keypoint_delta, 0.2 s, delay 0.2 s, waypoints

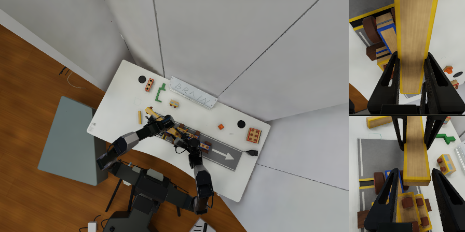R 5 1271 27, -67 38 64, 58 -28 77, 46. L -44 1279 68, 27 96 12, 58 -26 77, 31. Camera 1430, 0 99 11, 100 0 0

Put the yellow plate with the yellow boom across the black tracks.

R494504506527489534476514466 L500501500481508476518492524
